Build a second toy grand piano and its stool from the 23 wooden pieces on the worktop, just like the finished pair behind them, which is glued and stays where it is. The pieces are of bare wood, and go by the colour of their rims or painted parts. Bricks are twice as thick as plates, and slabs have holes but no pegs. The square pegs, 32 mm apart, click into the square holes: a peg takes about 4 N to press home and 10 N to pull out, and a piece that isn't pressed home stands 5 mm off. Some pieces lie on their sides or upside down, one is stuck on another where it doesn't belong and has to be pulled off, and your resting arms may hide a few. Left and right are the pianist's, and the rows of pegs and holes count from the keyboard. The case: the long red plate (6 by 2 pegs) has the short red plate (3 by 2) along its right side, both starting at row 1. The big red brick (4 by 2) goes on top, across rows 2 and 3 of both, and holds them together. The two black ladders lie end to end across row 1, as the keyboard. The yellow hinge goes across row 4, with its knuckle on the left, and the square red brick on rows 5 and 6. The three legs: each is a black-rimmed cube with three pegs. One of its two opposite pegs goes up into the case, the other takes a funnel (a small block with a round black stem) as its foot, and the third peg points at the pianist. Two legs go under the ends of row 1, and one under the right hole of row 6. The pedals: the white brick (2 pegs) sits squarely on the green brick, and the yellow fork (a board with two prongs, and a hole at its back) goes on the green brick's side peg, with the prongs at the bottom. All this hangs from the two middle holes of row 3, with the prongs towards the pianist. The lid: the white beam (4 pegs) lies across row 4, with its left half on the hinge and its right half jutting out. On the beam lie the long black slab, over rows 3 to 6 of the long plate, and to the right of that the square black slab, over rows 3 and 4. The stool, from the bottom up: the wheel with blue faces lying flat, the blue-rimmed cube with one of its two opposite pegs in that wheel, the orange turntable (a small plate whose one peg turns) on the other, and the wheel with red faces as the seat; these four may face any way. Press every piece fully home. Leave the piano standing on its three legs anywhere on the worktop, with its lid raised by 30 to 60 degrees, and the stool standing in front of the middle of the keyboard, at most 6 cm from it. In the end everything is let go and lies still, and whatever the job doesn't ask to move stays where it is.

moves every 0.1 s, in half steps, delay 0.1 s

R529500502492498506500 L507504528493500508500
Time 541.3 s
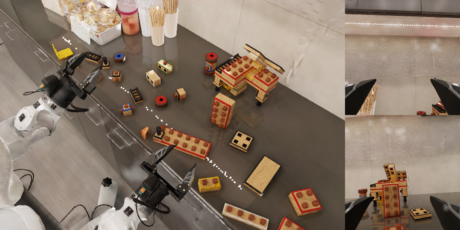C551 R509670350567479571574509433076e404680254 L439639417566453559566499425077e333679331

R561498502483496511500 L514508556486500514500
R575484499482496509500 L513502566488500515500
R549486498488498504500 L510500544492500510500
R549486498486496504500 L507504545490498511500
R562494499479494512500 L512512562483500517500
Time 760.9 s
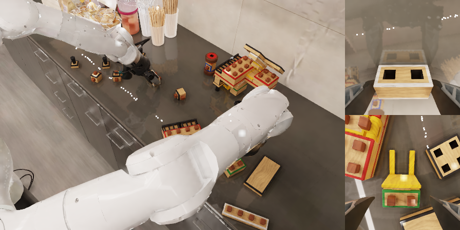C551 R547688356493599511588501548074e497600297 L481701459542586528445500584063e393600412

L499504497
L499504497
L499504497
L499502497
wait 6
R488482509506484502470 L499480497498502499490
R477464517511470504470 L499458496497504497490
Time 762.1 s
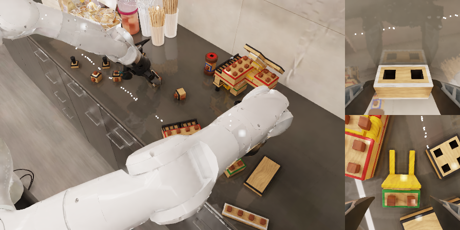C551 R547687357492599512586501550068e497599297 L481701458542587527446500584063e392599412

R471454524513464505483 L509446486496516486490
R467456522511464504500 L513450470493526478490
R466456524514464503500 L506466458492526476490
R466456524514464503500 L508472454492526476490
R464460525514464503500 L510478448491528478490
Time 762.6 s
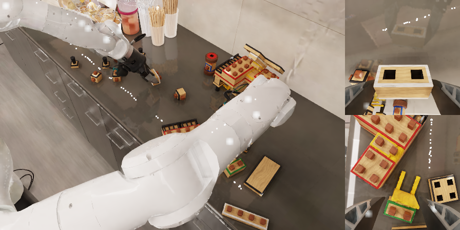C551 R540676362484597519566496575045e497594295 L483692449558581511463513592063e383595414

R460464528516464502500 L512478449492528476490
R458472530516464502500 L510478448492528476490
R455476531517464500500 L510480448492526476490
R453484532517466500500 L512480449492526476490e477526511
R450490533519466500500 L510480448492528476490e483530511
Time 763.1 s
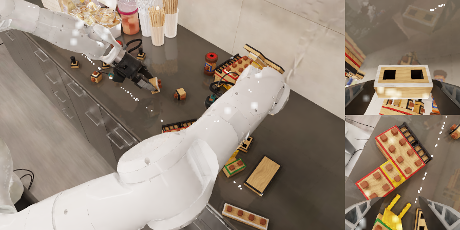C551 R529669369476593526538484591045e496591293 L485688433573567486493527596063e377598417

R450496533519464500500 L512478449492528476490
R450498533518466498500 L513478452492528476490
R450500533520466498500 L513480452492528476490
R448498533520466498500 L513480452492526476490
R450500533520468497500 L513478450492526476490
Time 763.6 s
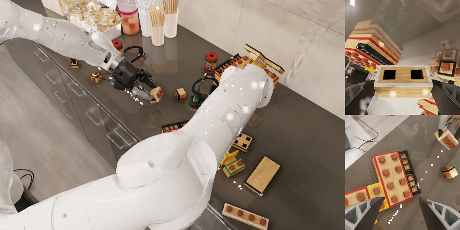C551 R517668378468589534507467594045e496591292 L487684417578547459526535590063e376606418

R446502532520466497500e508516494 L512480449492528476490
R447500530520468497500e511524493 L512480449492528476490
R448500535522468499500 L513482450493528476490
R465500522513480500500 L511488474497516484490
R473502518511486498500 L509488480498512487490
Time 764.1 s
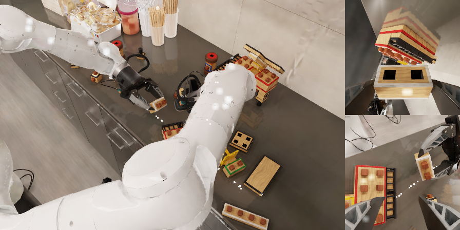C551 R505668386461583539480451585045e498594291 L489680402572527437554535577063e383615418

R469498521516482497500 L509484474497516484490
R466500518513480498500e508526494 L511486470495516485490
R480502510507488498500e508526494 L509490486497508490490
R480500510508490501500 L504494499
R481500510509490499500 L503494503
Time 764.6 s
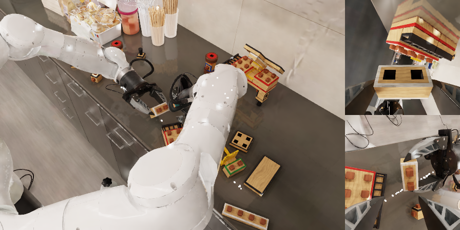C551 R500668390458580543468443576045e499598290 L490679396567518428565533569063e387620416

R481500510506490500500 L502494505
R484500509506492500500 L504494506
R486500510507492498500 L504494506
R485500507506492500500 L502494505
R484500509506492500500e505524498 L503496503
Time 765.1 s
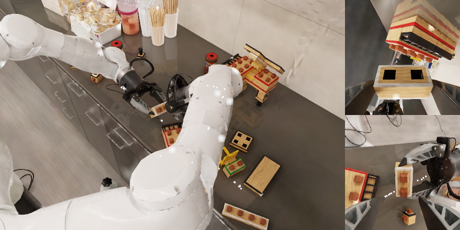C551 R496668392456578544462439569045e499600290 L490679396567518428565533569063e387620416

R490502505504494499500e506522496 L501496503
R493500502
hold
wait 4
R489514507
R483524513499500502500
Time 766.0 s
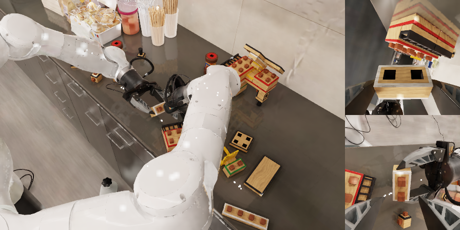C551 R495668393455577545459437566045e500603290 L490678396567518428565532569063e387620416

R480528514
R489520513
R492514510
R494512511e501518503
R492512510e501520503
